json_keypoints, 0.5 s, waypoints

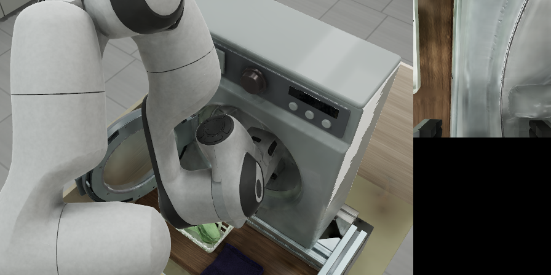R 420 -41 117, 35 -20 -92, 94 10 34, 78. Camera -131 -328 1041, 50 40 -77, 62 -78 0
{"arm": {"points": [378.5, -16.8, 226.5, 374.5, -45.5, 100.2, 466.2, -36.1, 133.0]}}

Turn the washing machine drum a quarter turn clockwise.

{"arm": {"points": [379.6, 24.0, 222.7, 371.7, 36.2, 93.9, 464.5, 33.2, 125.2]}}
